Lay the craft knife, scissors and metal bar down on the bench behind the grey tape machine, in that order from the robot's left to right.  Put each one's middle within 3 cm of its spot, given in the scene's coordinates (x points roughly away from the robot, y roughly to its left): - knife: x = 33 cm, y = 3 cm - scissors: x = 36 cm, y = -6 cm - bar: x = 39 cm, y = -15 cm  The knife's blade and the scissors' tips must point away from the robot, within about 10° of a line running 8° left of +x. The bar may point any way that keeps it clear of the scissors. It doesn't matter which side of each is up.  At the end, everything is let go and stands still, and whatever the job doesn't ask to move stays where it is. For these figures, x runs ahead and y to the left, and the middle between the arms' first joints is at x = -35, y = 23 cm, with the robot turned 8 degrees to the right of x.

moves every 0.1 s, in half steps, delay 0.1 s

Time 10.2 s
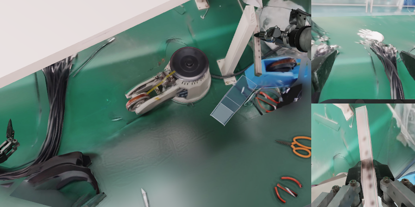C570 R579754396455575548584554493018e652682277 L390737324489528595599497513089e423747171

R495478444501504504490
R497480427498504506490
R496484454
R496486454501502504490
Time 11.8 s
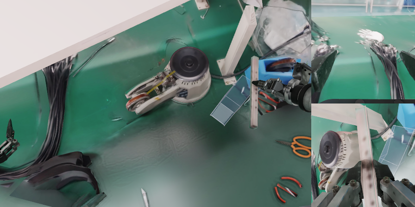C570 R569746352455574550578560483018e656669243 L390737324489528595599497513089e423747171

R455484470
R449484489504502501490
R439482501506506500490
R439482493
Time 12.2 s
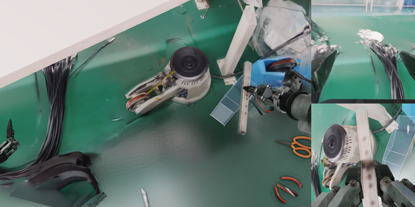C570 R560744349457573553578560481018e656670247 L390737324489528595599497513089e423747171

R441484506504500501490
R437484524504508501490
R429482519
R431482524506502502490
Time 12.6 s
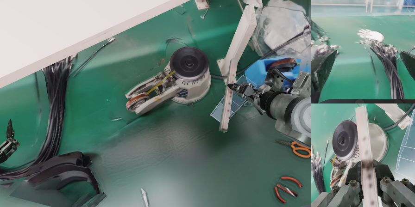C570 R550743350458573554577560479018e656674259 L390737324489528595599497513089e423747171

R434484539508506501490
R425484541508504503490
R449486525
R454488531503504503490
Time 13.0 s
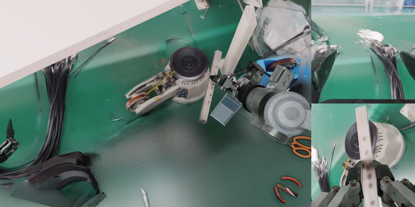C570 R538742357460571558577560478018e650683281 L390737324489528595599497513089e423747171

R451488547506508502490
R434486552508508503490
R453490533506504502490
R455494536504504501490
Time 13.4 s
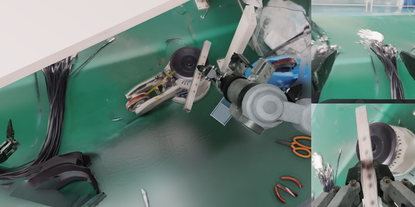C570 R529741365464569563575561476018e643689295 L390737324489528595599497513089e423747171

R456498549506508502490
R441496556508508503490
R461498536e455536546
R460500537504504501490e455538540
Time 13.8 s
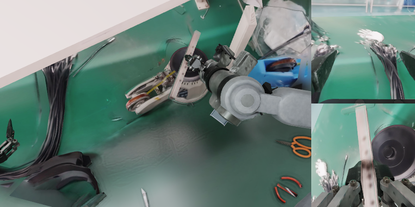C570 R521741374468567567574561474018e633694307 L390737324489528595599497513089e423747171

R458506551506506500490
R450510557506508500490
R465508535504506499490
R467510537505504497490
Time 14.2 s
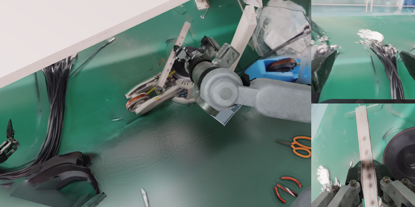C570 R514744383472565570574562472018e623700315 L390737324489528595599497513089e423747171

R462516551506504496490
R457520560506506496490
R470510539505504497490e457524522
R472514539506502496490e459526516
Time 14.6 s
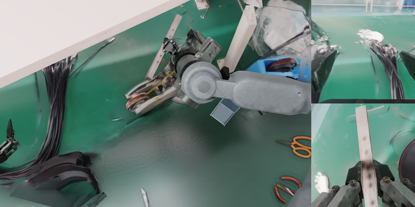C570 R508748392477564573575560472018e613704321 L390737324489528595599497513089e423747171

R469526549506502494490
R467534556505504491490
R477522537504502493490
R479520539505500491490
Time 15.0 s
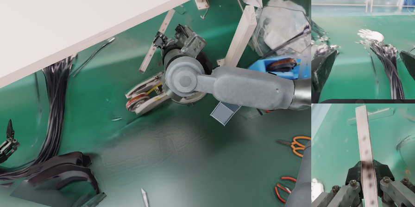C570 R504754400481563575578556472018e605708324 L390737324489528595599497513089e423747171

R477528551504498487490
R473536556503498484490
R483520539503500491490
R485522539504498489490
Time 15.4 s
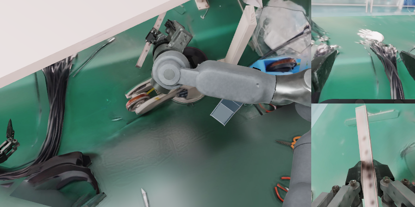C570 R500762409487563576583548474018e595709327 L390737324489528595599497513089e423747171

R486532550502494482490
R485540558501494479490
R491520541502498488490
R496520539499494485490
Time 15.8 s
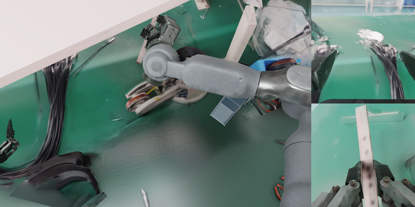C570 R498769416492565576589538477018e588710329 L390737324489528595599497513089e423747171

R496530549497488478490
R500530551498492480490e456506505
R508528551494490479490e461504504
R510536554489484477490
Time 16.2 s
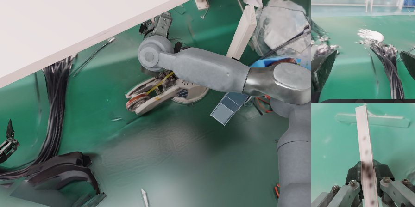C570 R498778425496569572596521485018e581710331 L390737324489528595599497513089e423747171

R511518544494490485490
R520510542492488485490
R520516547485478480490
R534514556485478482490
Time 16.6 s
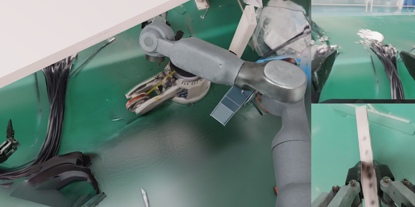C570 R501785433497576565600507497018e576708332 L390737324489528595599497513089e423747171

R538508551488482485490
R525500533494490492490
R517498527496492494490
R511502523493488496490
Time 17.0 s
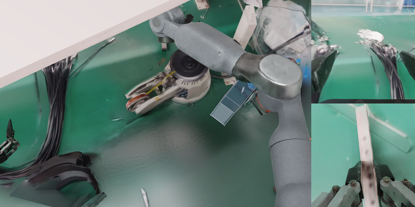C570 R506788439496582558600499508018e572705333 L390737324489528595599497513089e423747171

R517500525495490496490
R513494519
R503498511499498497490
R496504507
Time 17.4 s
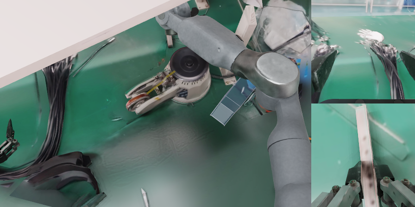C570 R509790442495584554599497513018e570704333 L390737324489528595599497513089e423747171

R497504508
R502506507500498500490e491484503
R502510507e488484504
R505504510501498496490
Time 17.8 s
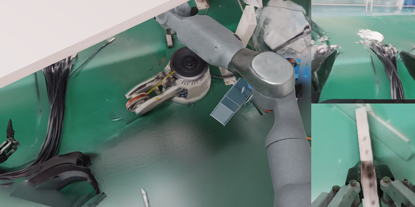C570 R509792443494584554599498514017e568703333 L390737324489528595599497513089e423747171

R502500507
R503500505
hold
hold
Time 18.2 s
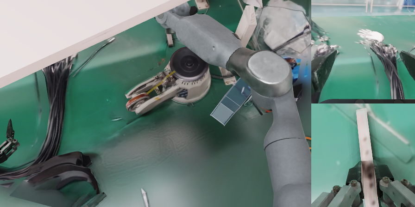C570 R509792443495584554599497515017e567702333 L390737324489528595599497513089e423747171

hold
R502500501500500500514
R502500501500500500511
R502500501500500500509
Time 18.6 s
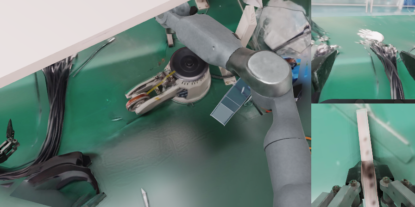C570 R509792443495584554599497515021e567702333 L390737324489528595599497513089e423747171

hold
hold
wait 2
R497480497503498499500
R496462494
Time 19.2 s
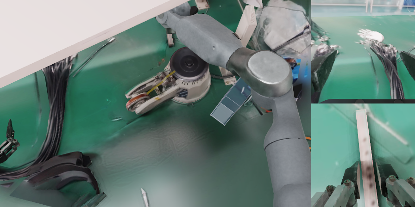C570 R510792443495584554599496515025e568702333 L390737324489528595599497513089e423747171

R484458486508498494500
R477466475513496492500
R463476452519490487500
R467476441525488483500
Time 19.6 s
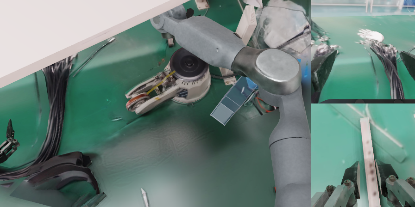C570 R508784440499579561598490515025e572699334 L390737324489528595599497513089e423747171

R471472429521484486500
R480466426518484489500e549482499
R506448426516482495500
R514436418515478499500
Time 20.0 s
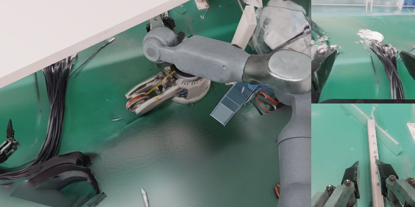C570 R504776426498568573595477523025e585696333 L390737324489528595599497513089e423747171

R534430416513480500500
R539432414509478503500
R546434418507476504500e623484452
R552436418503478503500e623488440
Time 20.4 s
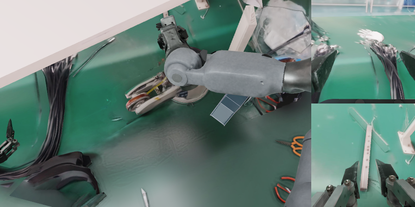C570 R511763412488562578591475534025e603691328 L390737324489528595599497513089e423747171

R547450427501482504500
R539460439501484504500
R541466446499486502500
R526478465499490502500
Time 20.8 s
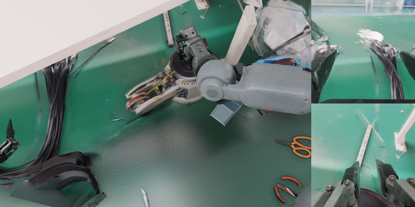C570 R521754398477561576586477545025e623688317 L390737324489528595599497513089e423747171

R528482465499490502500
R538484454498486499500
R551482447498486499500
R533488465499492502500
